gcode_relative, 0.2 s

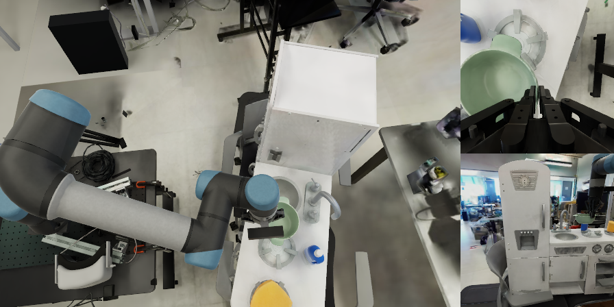R 745 -101 238, 10 -4 -99, -100 0 -10, 5. Camera 633 -270 1133, 3 41 -91, 100 -7 0

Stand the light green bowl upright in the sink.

G91 G1 X0.7 Y3.5 Z2.1 A-0.2 B-0.2 C0.0 S0.2
